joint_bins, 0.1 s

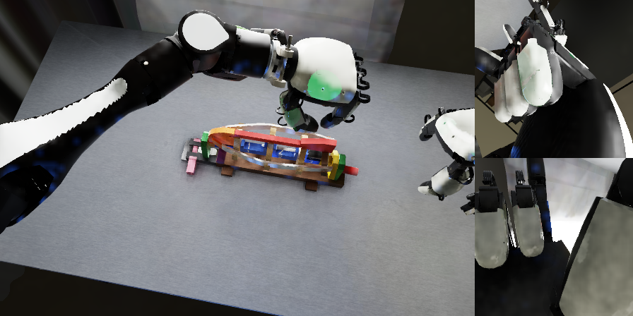R joints -33 -42 58 -144 -15 92, 467 -284 130, 11 51 -86, -99 1 -12, 79, tips 36 126 70, 39 23 82, 24 77 -1, 40 74 -13, 55 71 -26. L joints 1 -85 92 110 -46 -41, 458 -74 217, -39 -28 -88, 25 -95 19, 3, tips 22 -85 79, 23 -59 82, 15 -74 14, 32 -73 3, 49 -72 -7. Camera 152 16 750, 40 6 -92, 14 -99 0

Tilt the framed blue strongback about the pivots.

131 124 129 151 129 110 166 128 126 128 128 130 128 128 128 128 128 128 128 128 128 128 131 145 109 132 151 113 37 128 127 128 128 128 128 128 128 128 128 128 128 128 128 128
